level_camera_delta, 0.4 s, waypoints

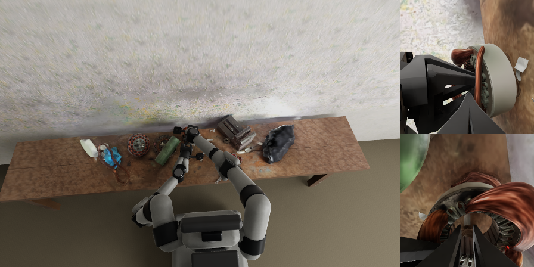R -90 1258 663, -16 97 20, 18 -17 97, 13. L -97 1240 628, 20 22 96, -12 97 -19, 0. Camera 1309, -2 88 48, 100 2 0

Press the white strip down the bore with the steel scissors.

R512454494501500500501 L500500500499500500500
